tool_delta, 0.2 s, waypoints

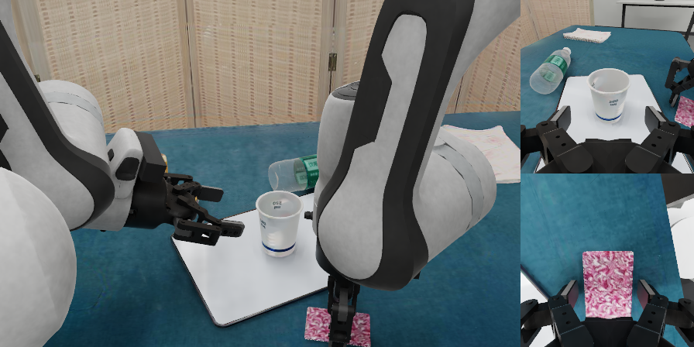R 105 508 446, 0 100 0, -17 0 -99, 67. L -48 423 575, 84 40 35, 39 0 -92, 85. Camera 522, 0 53 85, 100 0 0

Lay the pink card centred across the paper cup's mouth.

R500500500500500500499 L502502499499500500501
